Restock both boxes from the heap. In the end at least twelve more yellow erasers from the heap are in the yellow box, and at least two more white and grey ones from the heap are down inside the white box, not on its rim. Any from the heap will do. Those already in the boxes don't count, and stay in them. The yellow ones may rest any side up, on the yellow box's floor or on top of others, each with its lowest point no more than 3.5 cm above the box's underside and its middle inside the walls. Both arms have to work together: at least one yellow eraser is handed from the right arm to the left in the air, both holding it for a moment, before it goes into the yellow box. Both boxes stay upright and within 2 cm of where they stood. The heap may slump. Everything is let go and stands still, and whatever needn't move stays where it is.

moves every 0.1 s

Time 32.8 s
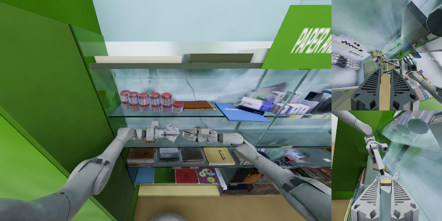C529 R531631394414527544528453584040e597593275 L522627392596517522527420446036e425583295 E500530

R500498500
R500498500
hold
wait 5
L505502502500500499500
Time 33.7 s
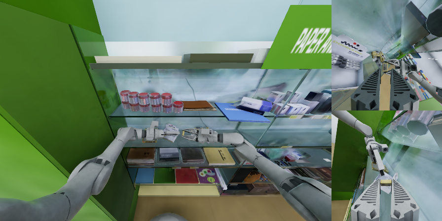C529 R530630393414526543528453584040e597593275 L523627392596517522527420446036e426583296 E500530

L510504505499501497500
L515504506499502497500
L516503508499501497500
L515501506
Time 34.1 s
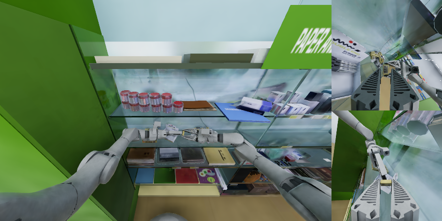C529 R530630393414526543528453584040e597593275 L528629394597513521522418447036e430579302 E500530

L513502504
L512501502
L512502502
L507502501500500501478e502493507
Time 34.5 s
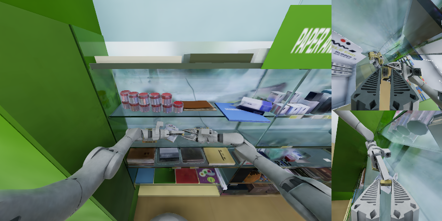C529 R530630393414526543528453584040e597593275 L533629395597513521522418447030e433577305 E500530

L502502500500500501478e499494504
L497498501500500500489
L498498500500501500491
L499498500500500499491
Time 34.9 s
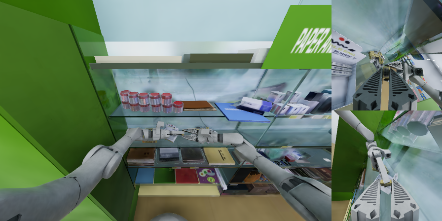C529 R530630393414526543528453584040e597593276 L533630395597514520523418447024e433575306 E500530

L499498500500500499491
hold
hold
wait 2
R501501500500501500515
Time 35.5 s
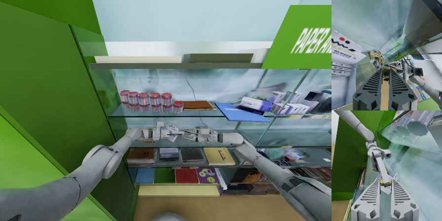C529 R530630393414526543528453584041e597593276 L533630395597514520523418447024e433575306 E500530

R501501500500501500515
R501501500499500500512
hold
hold
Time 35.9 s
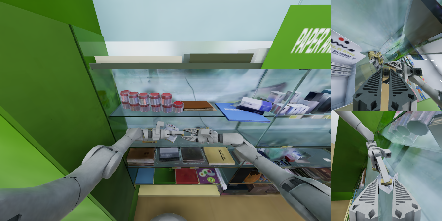C529 R530630393414526543528453584052e597593275 L533629395597513520522418447024e433575306 E500530

hold
hold
R506498497
R513496494
R524495492499502499500 L492499499
